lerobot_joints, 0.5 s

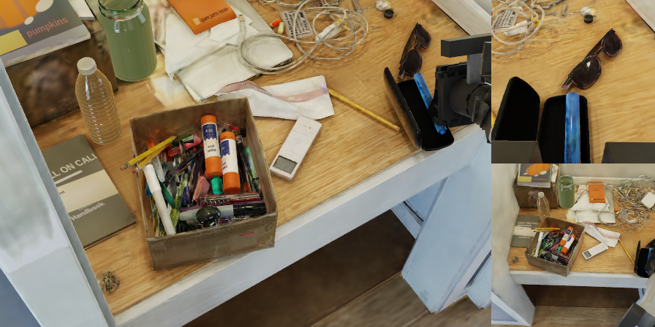R joints -32 147 120 -14 -19 -10, 564 -302 36, 78 -12 -62, -21 -98 -8, 12. Camera 72 322 940, 50 -25 -83, -45 -89 0
{"j1.pos": -32.4, "j2.pos": 146.9, "j3.pos": 119.8, "j4.pos": -13.7, "j5.pos": -18.6, "j6.pos": -9.7, "grip.pos": 17}

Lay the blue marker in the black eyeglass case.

{"j1.pos": -32.2, "j2.pos": 147.9, "j3.pos": 118.0, "j4.pos": -12.8, "j5.pos": -18.4, "j6.pos": -8.7, "grip.pos": 0}
